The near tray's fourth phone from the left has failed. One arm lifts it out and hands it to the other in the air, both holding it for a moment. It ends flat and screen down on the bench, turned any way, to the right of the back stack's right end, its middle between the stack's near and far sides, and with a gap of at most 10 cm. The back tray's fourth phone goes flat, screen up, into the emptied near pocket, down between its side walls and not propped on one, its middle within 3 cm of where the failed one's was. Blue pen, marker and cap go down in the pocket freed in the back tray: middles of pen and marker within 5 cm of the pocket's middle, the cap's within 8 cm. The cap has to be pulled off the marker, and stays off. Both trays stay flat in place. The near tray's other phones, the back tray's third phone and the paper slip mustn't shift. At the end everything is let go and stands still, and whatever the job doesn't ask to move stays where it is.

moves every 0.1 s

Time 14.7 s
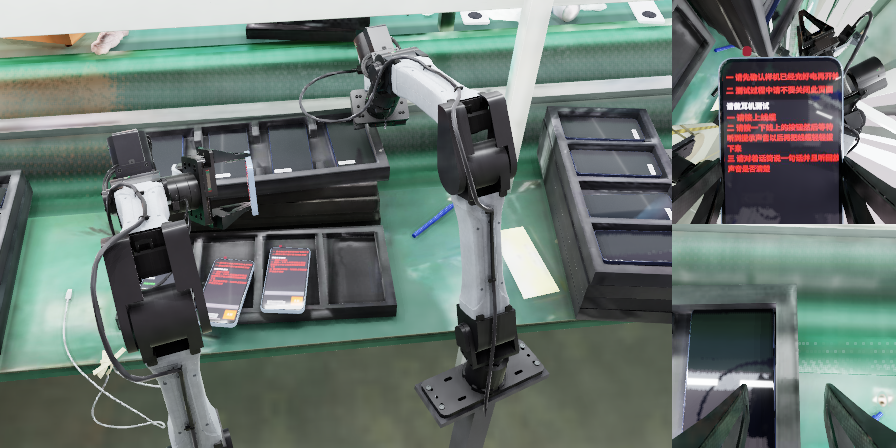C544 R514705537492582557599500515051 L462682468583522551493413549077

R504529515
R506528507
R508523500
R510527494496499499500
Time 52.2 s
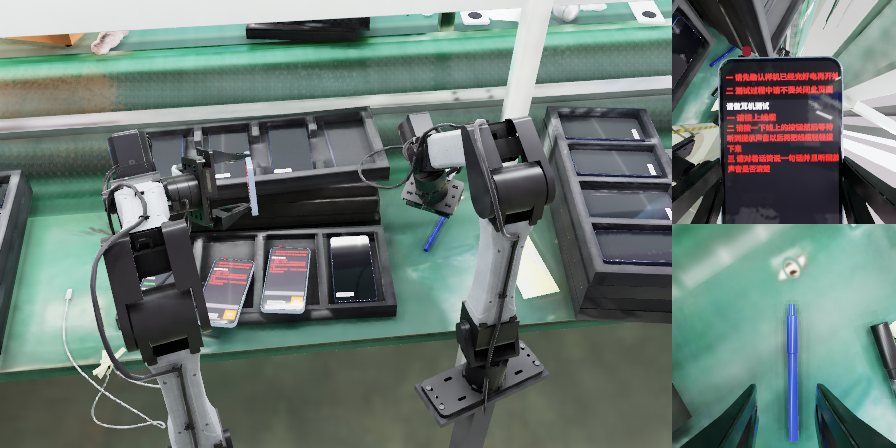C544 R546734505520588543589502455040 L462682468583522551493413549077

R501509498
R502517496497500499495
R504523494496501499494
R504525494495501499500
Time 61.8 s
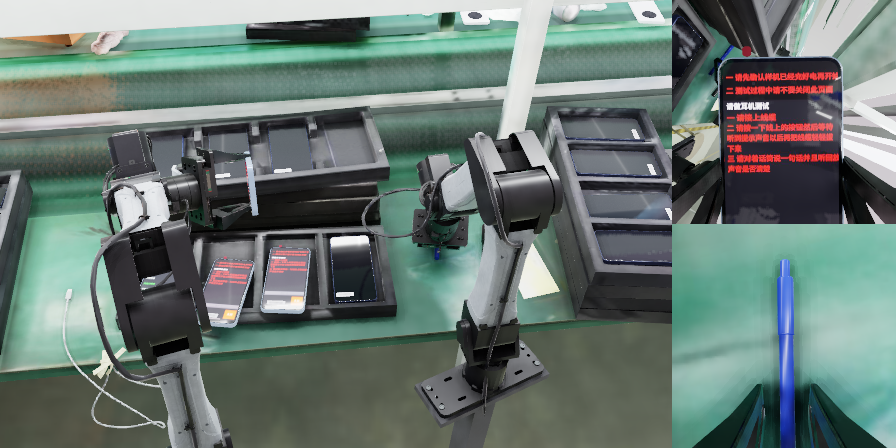C544 R546748497506587550599500488032 L462682468583522551493413549077

hold
hold
hold
hold
R500500500500500500477
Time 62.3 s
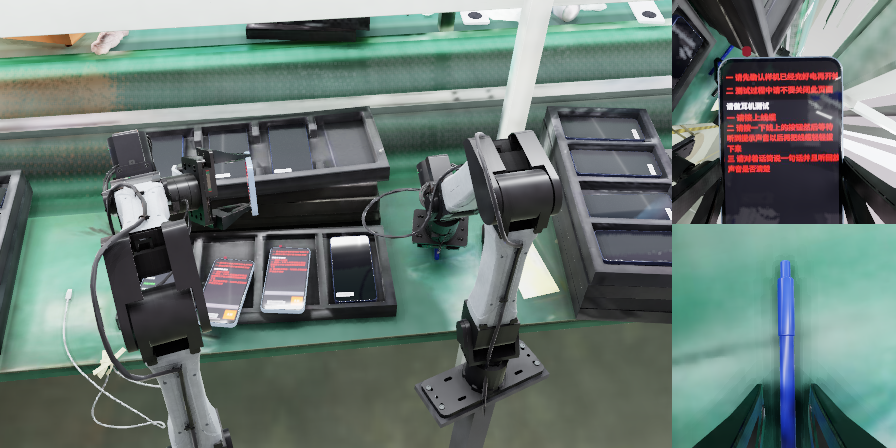C544 R546748497506586550599500488032 L462682468583522551493413549077

R500500500500500500477
R500501500499500500490
hold
hold
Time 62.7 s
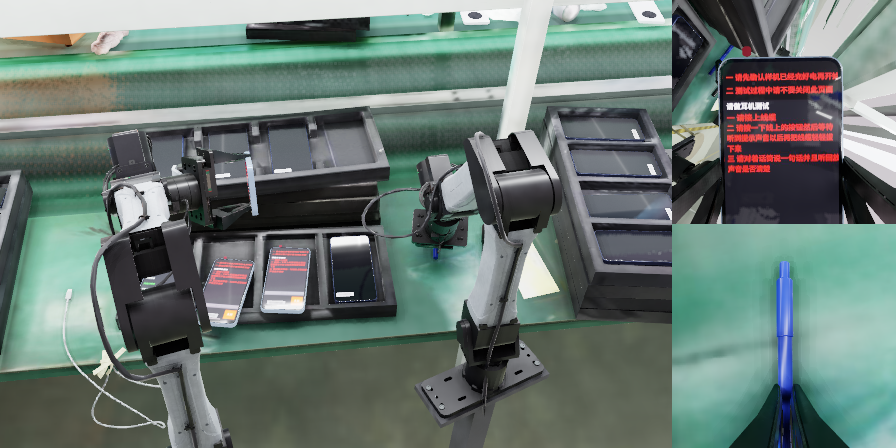C544 R546748497506586550599500488009 L462682468583522551493413549077

hold
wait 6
R500498499
R500497499
R500494500
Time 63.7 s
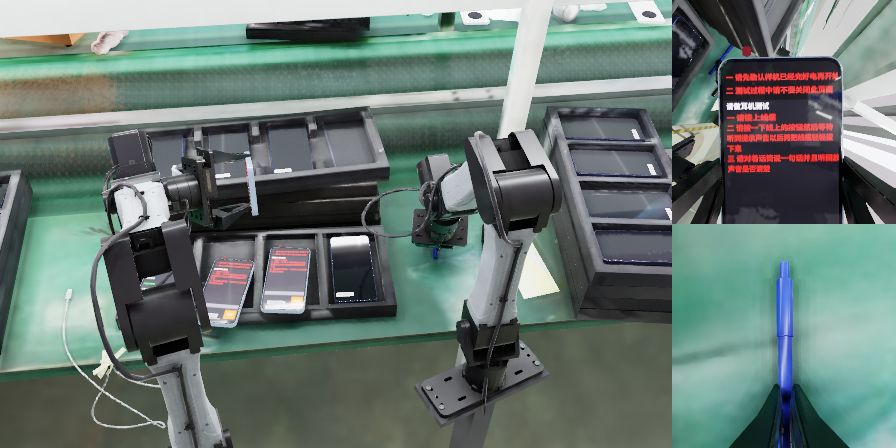C544 R546748497506587549599500488009 L462682468583522551493413549077

R500490501
R500489501
R500488502
R499488503503500501500
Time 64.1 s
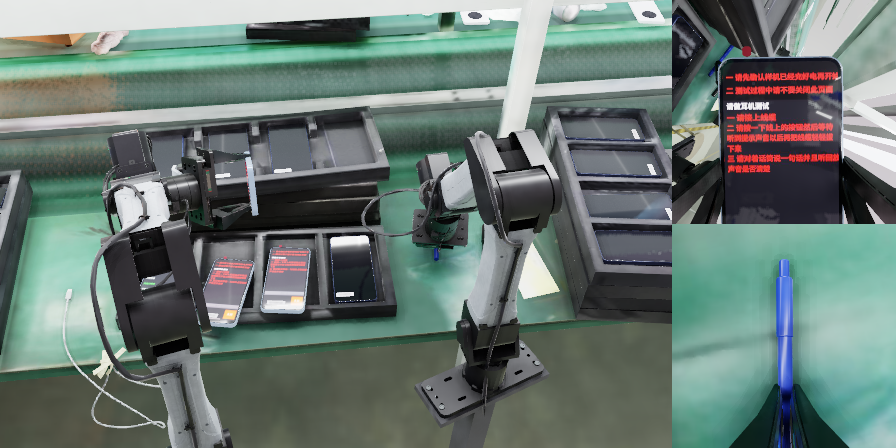C544 R546748496506588547599499488009 L462682468583522551493413549077

R499488504504500501500
R499488505504500501500
R499489505504500501500
R499489504504500501500
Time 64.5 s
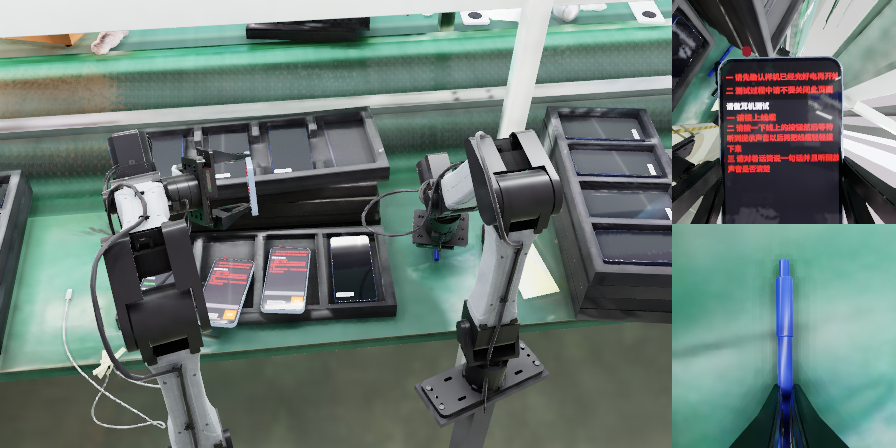C544 R546748496507588547599499488009 L462682468583522551493413549077

R499489505504500501500
R499492504503500500500
R500496503
R500498502
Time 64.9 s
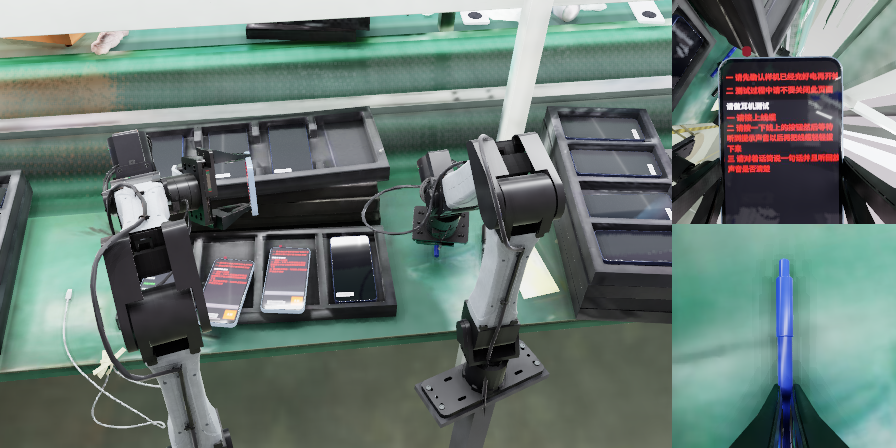C544 R546745497506587549599500488009 L462682468583522551493413549077

R500498502
R500498502
R500498502
R500498502
R500498502
R500498501
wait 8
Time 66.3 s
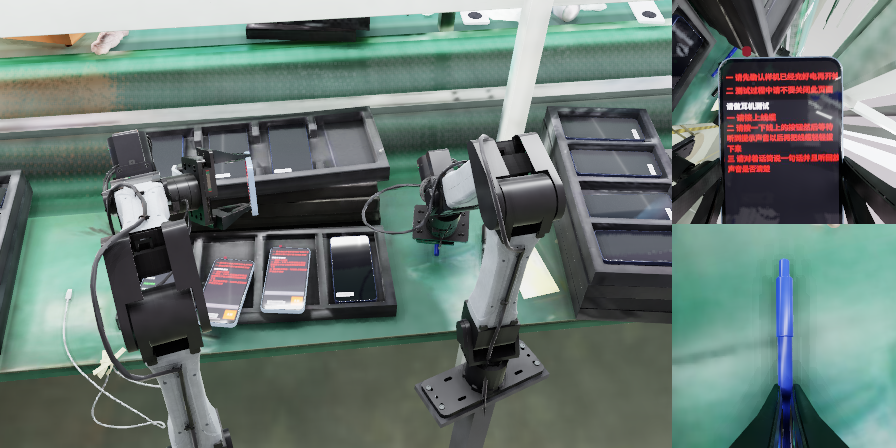C544 R546745497506587550599499488009 L462682468583522551493413549077

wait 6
R500496500
R500492500
R499480501501499501500
R498469502501498501500
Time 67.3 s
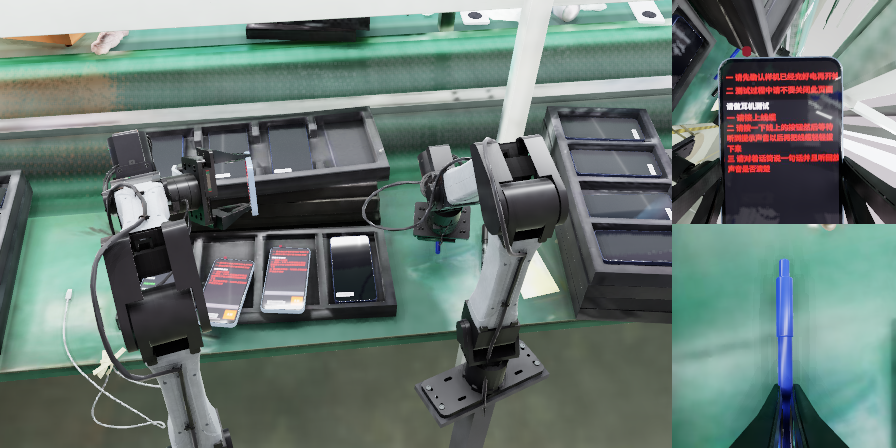C544 R547741496507587548599499488009 L462682468583522551493413549077

R495456504502496501500
R492448505502493501500
R490443505502491502500
R488441505502490502500
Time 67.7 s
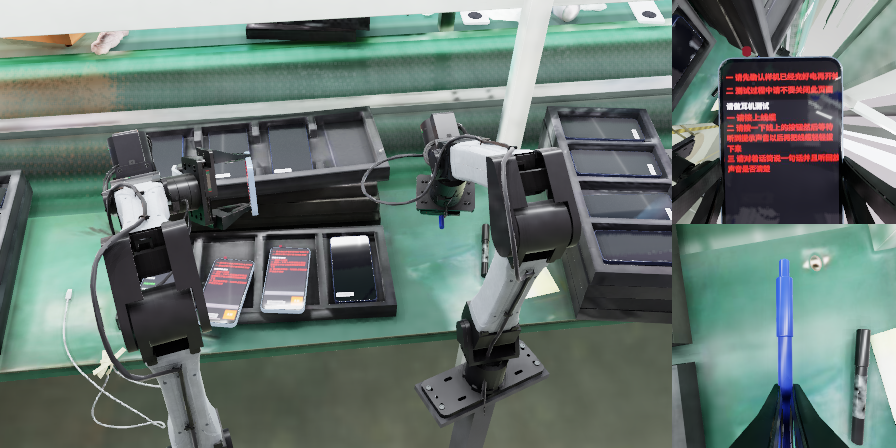C544 R546723496506587548600497493009 L462682468583522551493413549077

R486442505502489503500
R486443505502489503500
R480451509502489503500
R473458514501489503500
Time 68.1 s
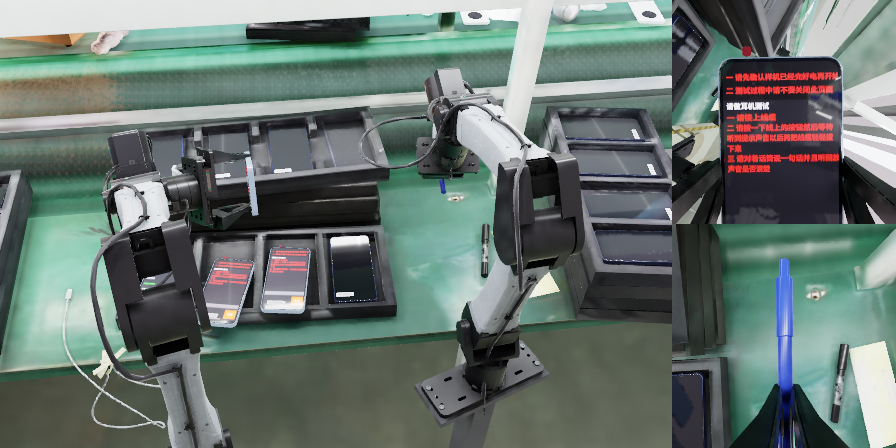C544 R544705498502587550600498500009 L462682468583522551493413549077

R461475522500490502500
R452493530498491502500
R447506532496493501500
R448508533495496501500
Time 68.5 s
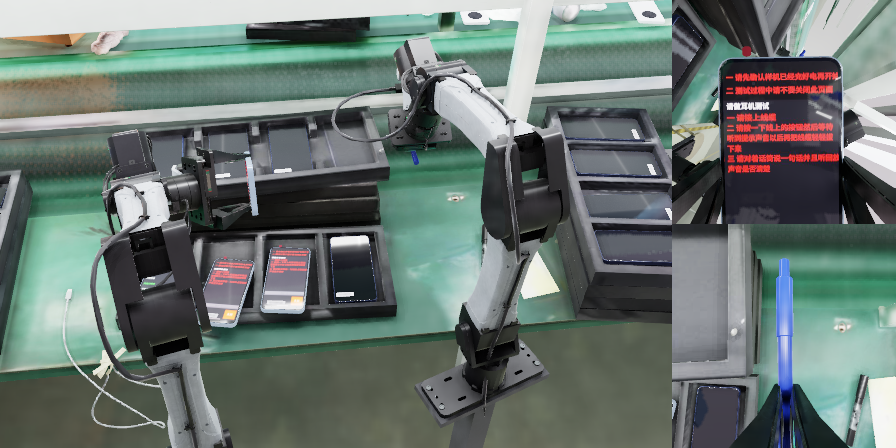C544 R529696508495585552599499512009 L462682468583522551493413549077

R450508534497498501500
R454510534498499501500
R462521529
R468529525497501500500
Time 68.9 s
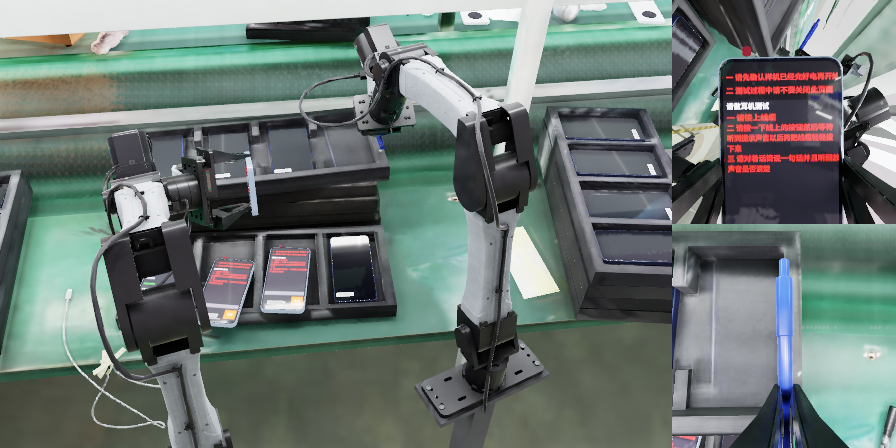C544 R515697519493586551599499516009 L462682468583522551493413549077

R477535519497501500500
R483536516
R490534508
R494536502496501499500
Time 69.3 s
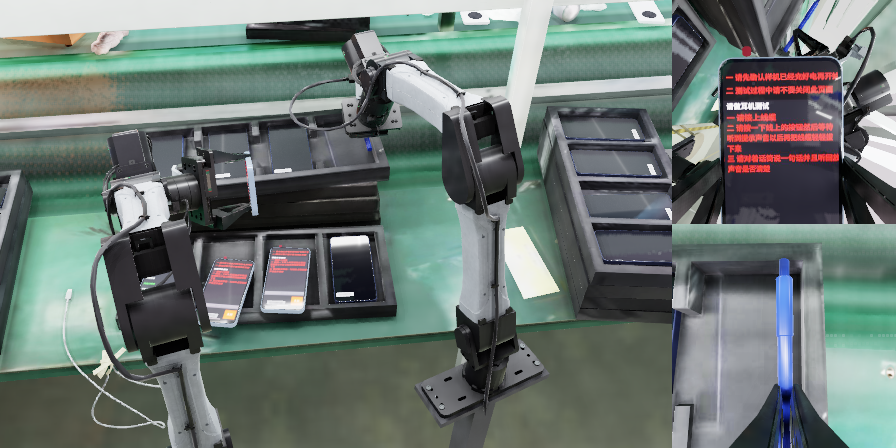C544 R511702525492584553599500515009 L462682468583522551493413549077

R496538497494501498500
R496536497494501498500
R496532497495501499500
R496528498496500499500
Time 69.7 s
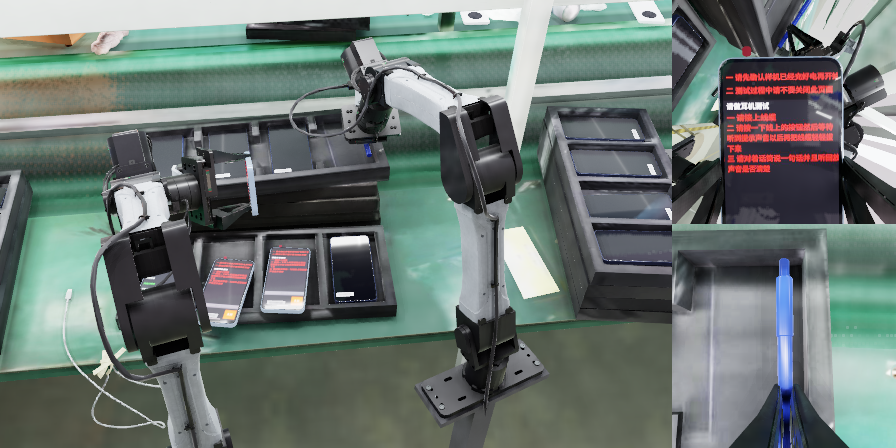C544 R511706525492585553599500515009 L462682468583522551493413549077

R496526497495500499500
R496525496495500498500
R496524496495500498500
R496525496495500498500
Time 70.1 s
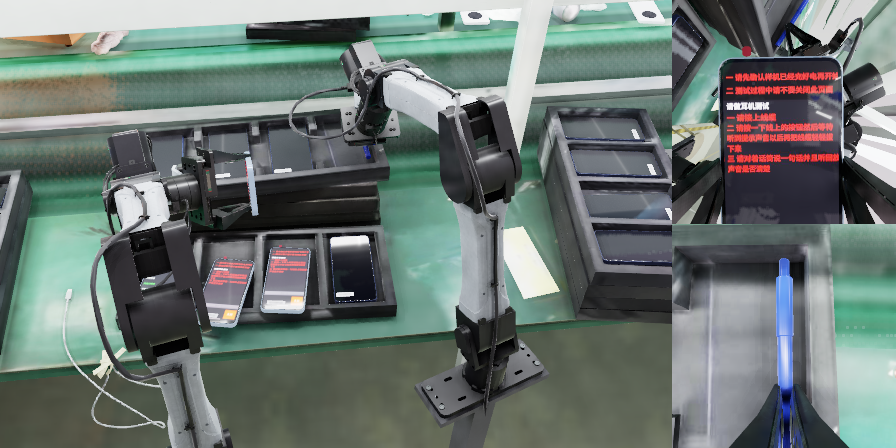C544 R510708525492585552599500515009 L462682468583522551493413549077

R497521497496500499500
R499513498
R499504499
R499500500
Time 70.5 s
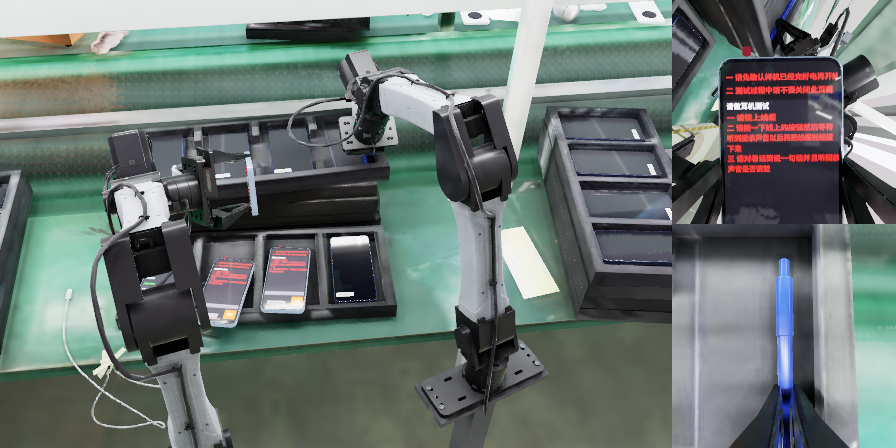C544 R510712524493587549599499515009 L462682468583522551493413549077

hold
hold
R500499500500500500513
R500500500500500500513
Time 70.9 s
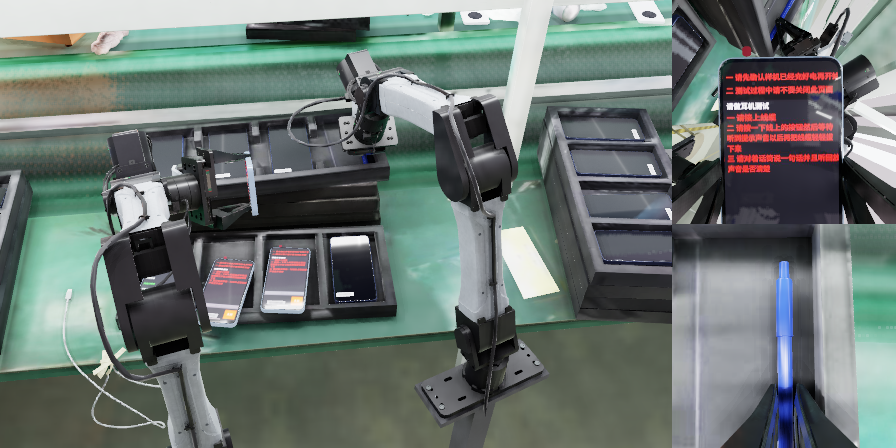C544 R510712524493587549599499515017 L462682468583522551493413549077

R500500500500500500507
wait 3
R500497500
R499494501
R500484501
R500474500
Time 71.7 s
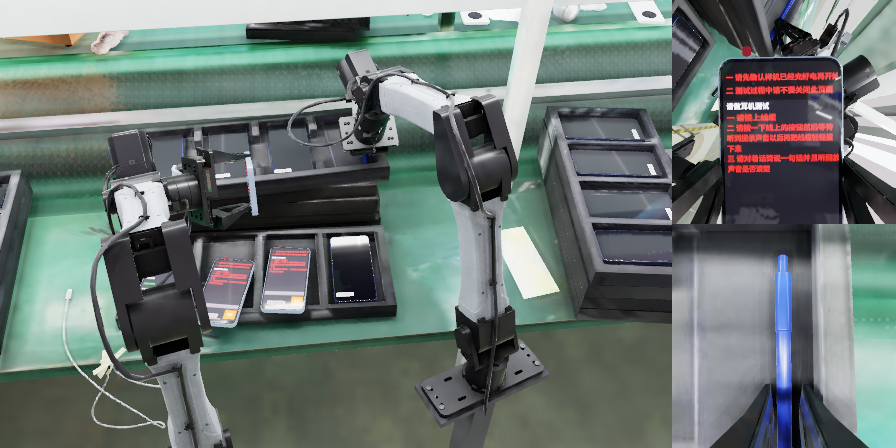C544 R510711523494588548599499515021 L462682468583522551493413549077

R502461496501501503500
R504453491501501506500
R513450478497503515500
R519442470495504525500
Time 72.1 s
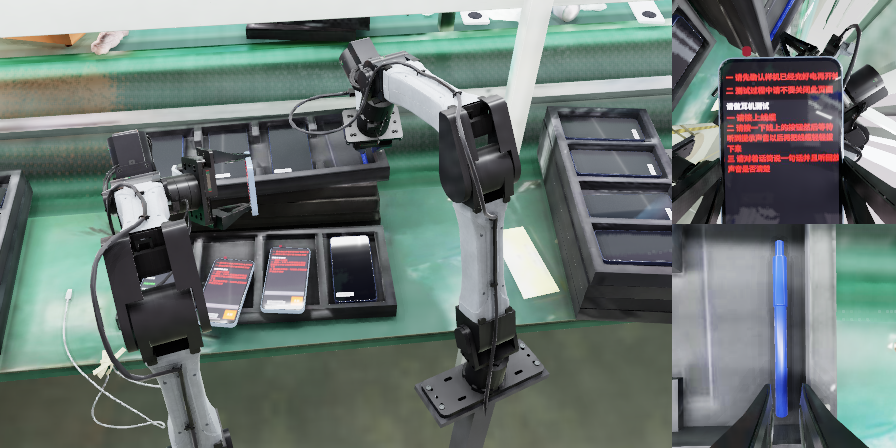C544 R512705517491591541599503513021 L462682468583522551493413549077

R522440463492507535515 L502499501
R520448457488508540515 L504499501
R507463453484507544523 L513497505
R496474452481505545516 L523497508
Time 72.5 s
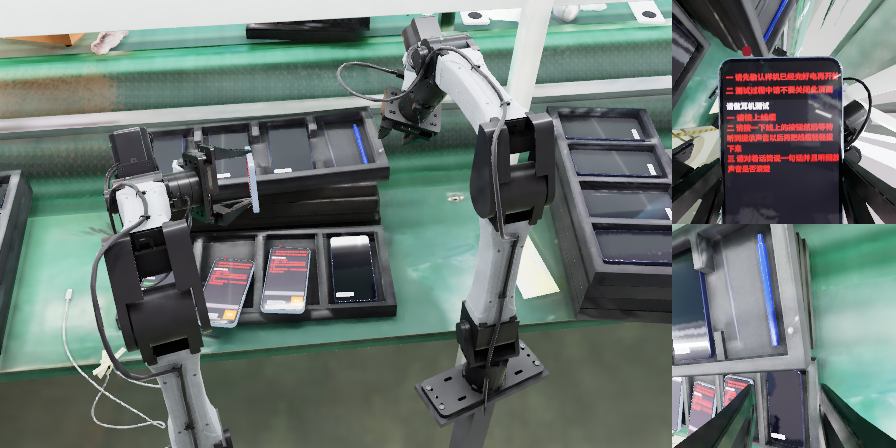C544 R521692506464587534592539499047 L463680470583521551494411545077

R488477452480504546523 L536498509496499499490
R485474453480505547516 L540500510494498498490
R484470453481505548523 L541498511493496498490
R485468453481506548516 L540497513493495499490
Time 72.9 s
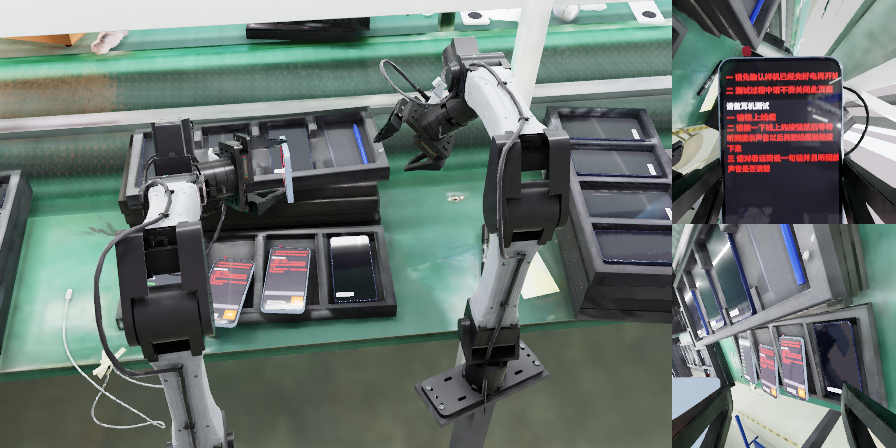C544 R520690492433571521567571478077 L478679473585520548495411545077

R486466455482506548522 L539498514494494499490
R488464456482506548515 L537497517495494500490
R486463459483505544510 L528498517495494500490
R484462462484504541500 L520498518497493500490
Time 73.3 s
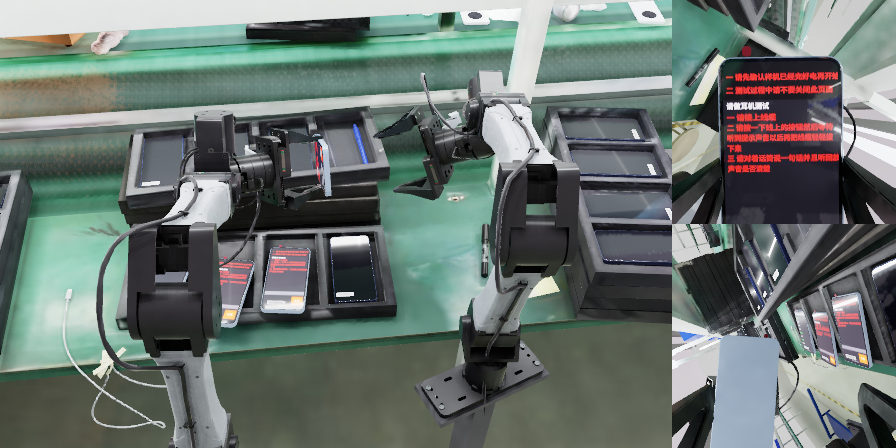C544 R517685482413544521535586463097 L490678475586521547495413549077

R479462468486502531500 L509495517500493501490
R476465470483500523500 L503494514500494501490
R477473477483499515500 L500494512501495501490
R482483482484499509500 L499495511501496501490
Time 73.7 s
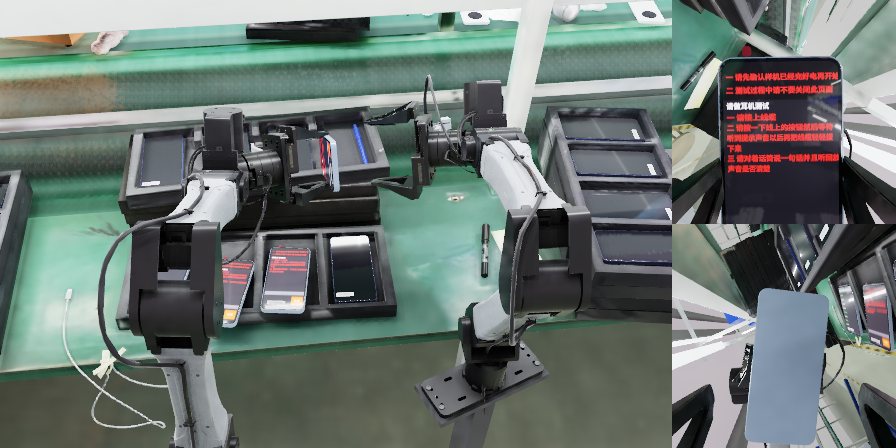C544 R509675475405521521510591459097 L493678477584522549494413550077

R491491489487500505500 L499496509501496501490
R497495494492500502500 L500496509501497500490
R500496496497501501500 L500496508501497500490
R500496496 L500496507
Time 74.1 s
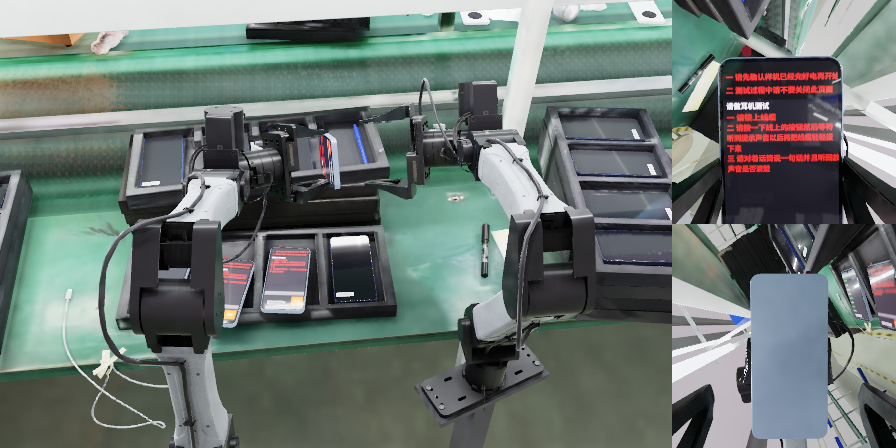C544 R507674474404520520508586450097 L493678478584522550493414550077

R500496496 L500497504
R500496496 L500498503
R500496497
R500498498
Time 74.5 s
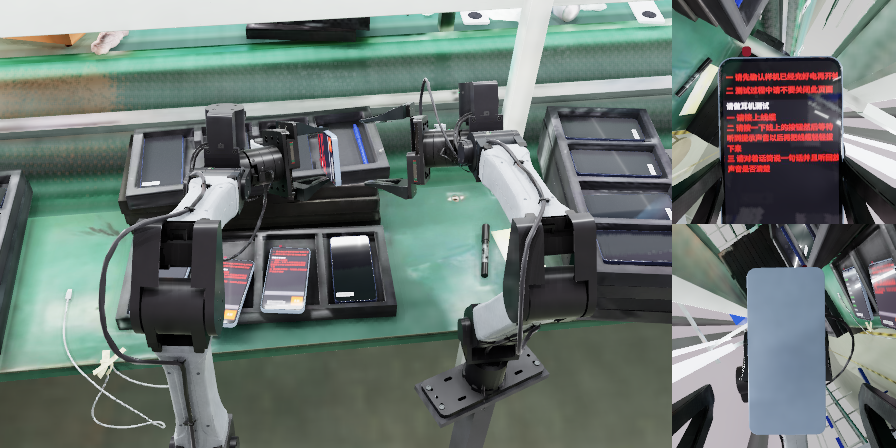C544 R507673474404520520507586450097 L493678479583522552492413549077

hold
hold
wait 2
R496500499
R492500498
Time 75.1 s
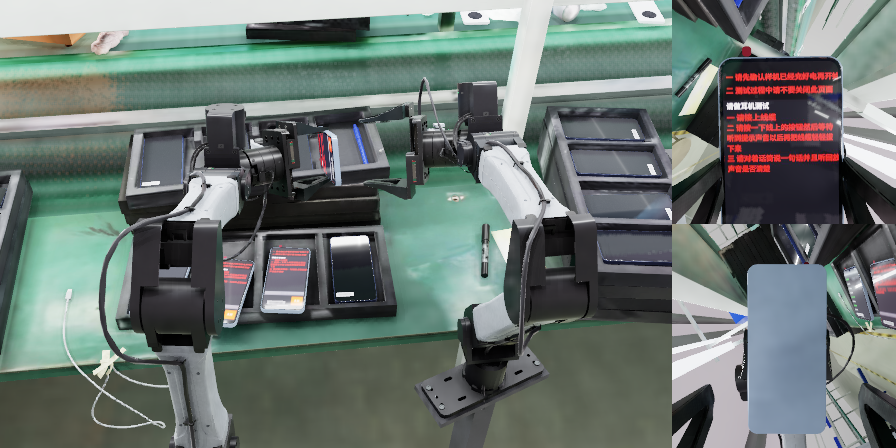C544 R506673473404519520508587452097 L493678479583522552492413549077

R484500497
R478502497497501500500
R477503498495502499500
R478505500493504499500
